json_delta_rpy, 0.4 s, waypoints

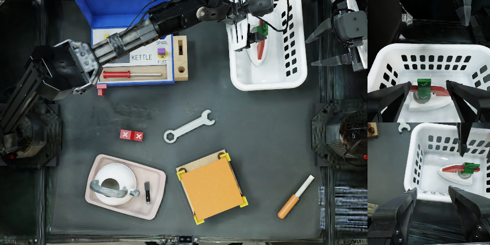R 197 -307 189, -14 63 -77, 98 21 -1, 50. L 280 -199 134, 4 -81 -59, -100 -7 2, 54. Camera 0 -2 857, 4 1 -100, 0 -100 -1

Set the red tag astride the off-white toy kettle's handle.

{"right": {"position": {"x": -0.5, "y": -0.7, "z": -0.9}, "rotation": {"roll": 0.3, "pitch": 0.1, "yaw": 0.6}, "grip": 0.79}, "left": {"position": {"x": -60.0, "y": 40.1, "z": 50.0}, "rotation": {"roll": 8.5, "pitch": 3.4, "yaw": -5.4}}}
